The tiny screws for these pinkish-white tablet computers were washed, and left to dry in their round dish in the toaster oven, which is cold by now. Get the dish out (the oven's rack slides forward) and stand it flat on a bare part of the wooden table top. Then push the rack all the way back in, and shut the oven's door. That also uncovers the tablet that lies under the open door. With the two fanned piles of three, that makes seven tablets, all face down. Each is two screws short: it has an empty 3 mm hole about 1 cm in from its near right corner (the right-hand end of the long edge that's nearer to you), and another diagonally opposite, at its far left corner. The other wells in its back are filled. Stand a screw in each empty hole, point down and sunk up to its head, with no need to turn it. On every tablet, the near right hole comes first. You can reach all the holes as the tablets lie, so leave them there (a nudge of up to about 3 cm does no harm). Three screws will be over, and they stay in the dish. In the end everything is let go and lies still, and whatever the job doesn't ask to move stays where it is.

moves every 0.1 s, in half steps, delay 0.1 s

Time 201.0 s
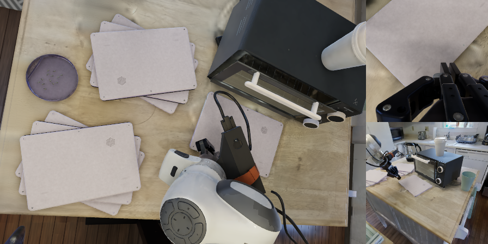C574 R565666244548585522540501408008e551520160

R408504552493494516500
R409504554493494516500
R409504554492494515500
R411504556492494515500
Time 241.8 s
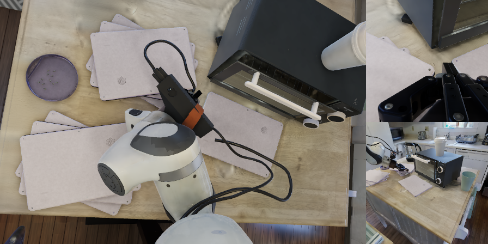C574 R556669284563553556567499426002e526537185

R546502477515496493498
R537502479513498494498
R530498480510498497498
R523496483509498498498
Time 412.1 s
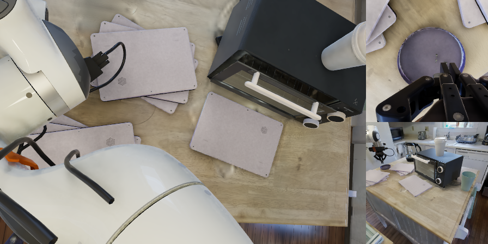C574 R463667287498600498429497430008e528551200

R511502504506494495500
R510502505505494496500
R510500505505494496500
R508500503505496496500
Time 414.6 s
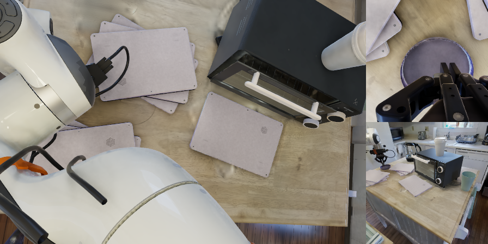C574 R466673285501600500431501427008e528551200

R492536507
R492532509
R492530509
R492526509
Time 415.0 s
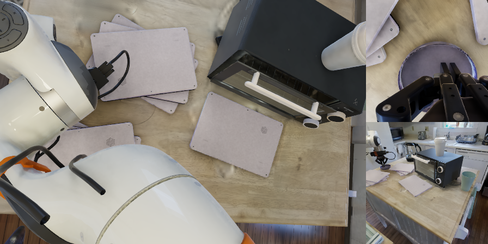C574 R467676285501600500431501427008e528552201

R492524509
R492522509
R492520509
R491518511
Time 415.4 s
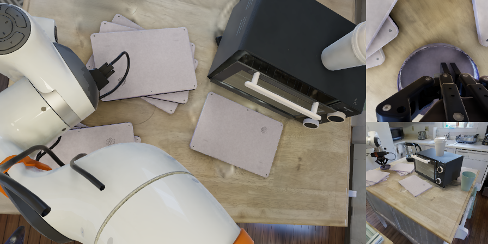C574 R467678285501600500431501427008e527553201

R491516511
R491516511
R491516511
R491516511
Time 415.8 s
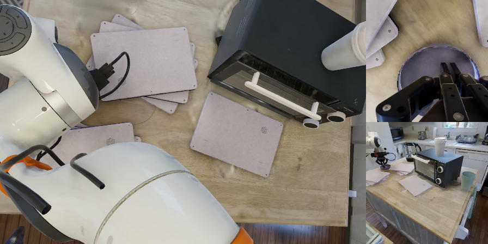C574 R467679285501600500431501427008e527553201

R492516509
R492512509
R492506509
R494502508
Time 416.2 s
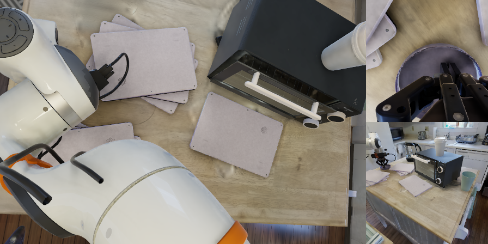C574 R466681285501600500431501427008e527555202

R495500504
hold
hold
R499500496
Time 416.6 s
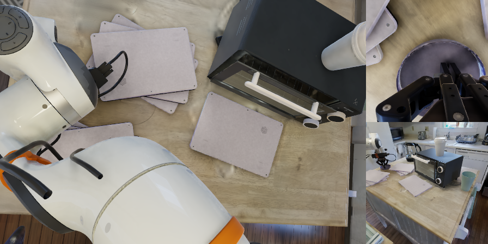C574 R466681287500600501431501427008e527556203

R502502496
R503502497
R503502497
R503502497
R503502497
R503502497
R503502497
R503502497
R503502497
R503502497
R503502497
R503502497
R503502497
R503502497
R503502497
R503496497
R505490496
R505490496
R505490496
R505490496
R505490496
R503492497
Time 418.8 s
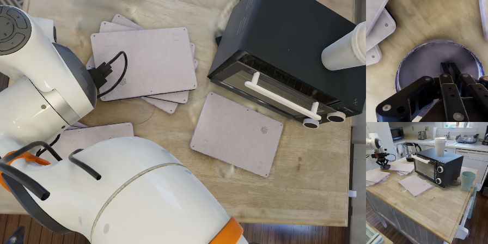C574 R466681286500600501431501427008e527556203

R503494500
R501494502
R500494500
R500496500
hold
hold
R500498500
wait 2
R499502498
hold
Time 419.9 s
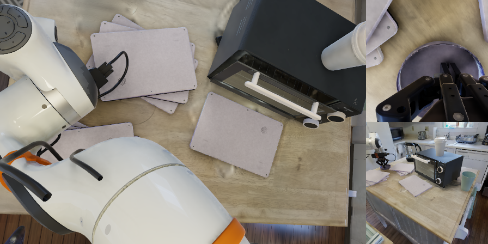C574 R466681286501600500431501428008e527555203

hold
R497502503
R497502503
R497502503
R497502503
R497504503
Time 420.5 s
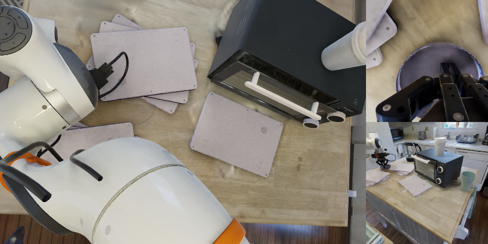C574 R466681286501600500431501427008e527555203

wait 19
R498496501
R497490503
R497490503
R497490503
R497490503
R497490503
R498490501
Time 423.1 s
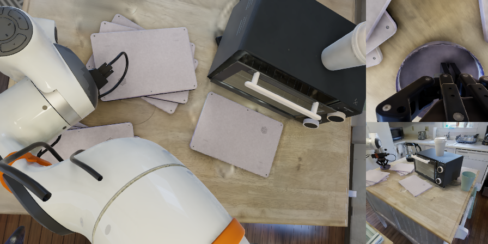C574 R466681286501600501431501427008e527555203

R500492500
R500494497
R502496496
R502498496
